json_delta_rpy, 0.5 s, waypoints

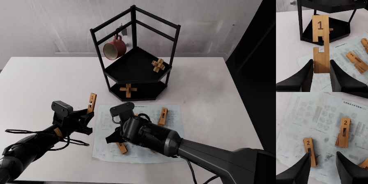R 227 52 140, 39 18 -90, 38 -92 -2, 41. L 288 211 160, 75 -48 -46, -47 -87 14, 25. Camera 10 2 715, 57 2 -82, 2 -100 -1

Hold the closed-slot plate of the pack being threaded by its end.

{"right": {"position": {"x": -47.5, "y": 25.2, "z": -71.6}, "rotation": {"roll": -2.7, "pitch": 0.8, "yaw": 7.1}, "grip": 0.40}, "left": {"position": {"x": 12.3, "y": 27.1, "z": 25.4}, "rotation": {"roll": 1.3, "pitch": -7.9, "yaw": -8.0}, "grip": 0.12}}
